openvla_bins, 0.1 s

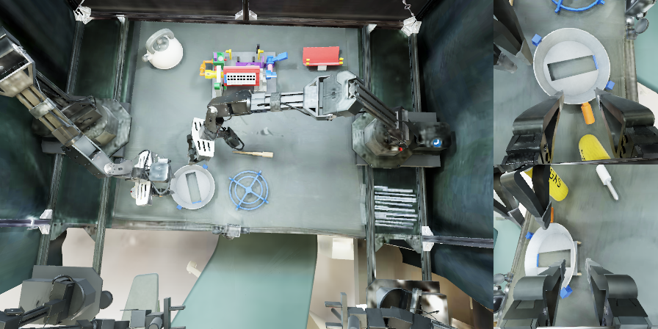R -175 -18 972, -41 63 66, -20 -77 61, 24. L -229 61 943, 57 23 79, 1 96 -29, 39. Camera 1016, 0 -18 -98

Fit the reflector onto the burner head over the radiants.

126 130 131 128 128 128 95 128 128 128 128 128 128 158
